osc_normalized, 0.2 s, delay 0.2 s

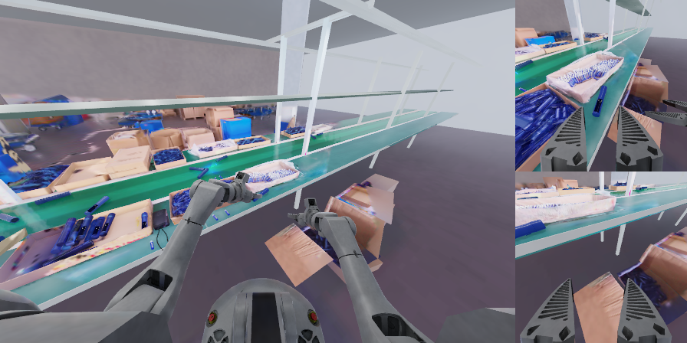R 502 -222 -54, 75 3 -66, 2 -100 -2, 119. L 528 45 84, 71 -36 -60, -46 -89 0, 79. Base. Camera -120 26 597, 87 0 -50, 0 -100 0

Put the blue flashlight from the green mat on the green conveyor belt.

[0.000, 0.000, 0.000, 0.000, 0.000, 0.000, -0.98, 0.000, 0.000, 0.000, 0.000, 0.000, 0.000, -0.34, 0.018, 0.057, -0.030]
